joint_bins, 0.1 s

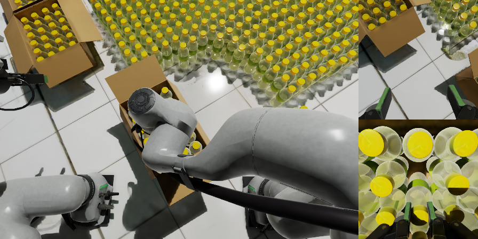R joints 31 1 32 -135 -1 135 125, 224 56 174, -1 -2 -100, -86 -50 2, 30. L joints 5 -63 7 -161 2 127 10, 349 446 403, 48 1 -88, 1 -100 0, 91. Camera 59 -45 929, 28 4 -96, 1 -100 -4

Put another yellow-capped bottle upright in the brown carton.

128 128 128 128 128 128 128 0 128 128 128 128 128 128 128 255
